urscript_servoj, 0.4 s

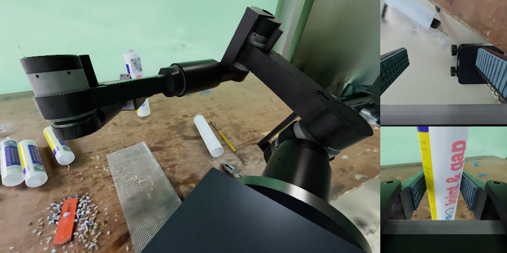R joints 23 73 -94 36 128 95, 546 -354 212, 62 -75 -24, -77 -64 0, 44. L joints -41 24 -90 70 -126 150, 372 431 140, 1 -2 -100, -1 -100 2, 84. Torso joints 27. Base. Head -52 35. Camera 83 -43 435, 49 -64 -59, -79 -61 0
servoj([0.3969, 1.2684, -1.6490, 0.6292, 2.2392, 1.6543]) # right
rq_move(123) # right
servoj([-0.7239, 0.4139, -1.5659, 1.2175, -2.2076, 2.6150]) # left
rq_move(0) # left
set_torso([0.027])
set_base([0.000, 0.000, 0.0000])
set_head([-0.9067, 0.6187])

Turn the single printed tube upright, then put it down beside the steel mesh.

servoj([0.4256, 1.2551, -1.6590, 0.7003, 2.2352, 1.6601]) # right
rq_move(255) # right
set_base([0.000, 0.000, 0.0006])
set_head([-0.9049, 0.6187])
